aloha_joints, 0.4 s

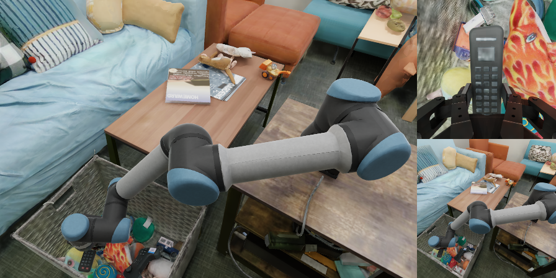R joints -143 14 37 -148 -100 97, 579 544 -319, 20 -7 -98, -86 -49 -14, 42. Camera 37 680 725, 33 -62 -71, -84 -54 7
[-2.502, 0.237, 0.647, -2.578, -1.754, 1.698, 0.49]

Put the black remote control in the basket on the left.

[-2.499, 0.355, 0.476, -2.524, -1.755, 1.700, 0.02]
